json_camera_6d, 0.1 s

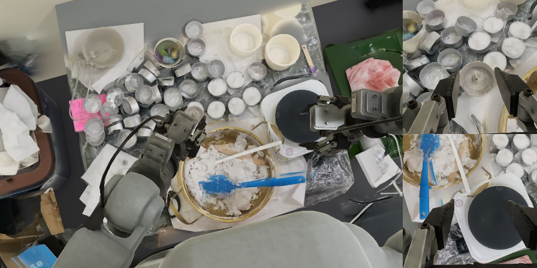R 190 -9 1157, -48 10 87, 2 -99 12, 60. L -15 -38 1242, 32 -49 81, 89 45 -8, 38. Camera 1289, 0 -15 -99
{"right": {"position": [0.190, -0.009, 1.157], "rotation": [-0.879, -0.078, -0.470, 0.022, -0.992, 0.124], "gripper": 0.060}, "left": {"position": [-0.015, -0.038, 1.242], "rotation": [0.328, -0.748, -0.577, 0.890, 0.450, -0.078], "gripper": 0.038}}

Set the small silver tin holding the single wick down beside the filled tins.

{"right": {"position": [0.190, -0.009, 1.157], "rotation": [-0.879, -0.076, -0.471, 0.020, -0.992, 0.123], "gripper": 0.060}, "left": {"position": [-0.009, -0.044, 1.242], "rotation": [0.344, -0.739, -0.579, 0.880, 0.468, -0.074], "gripper": 0.032}}
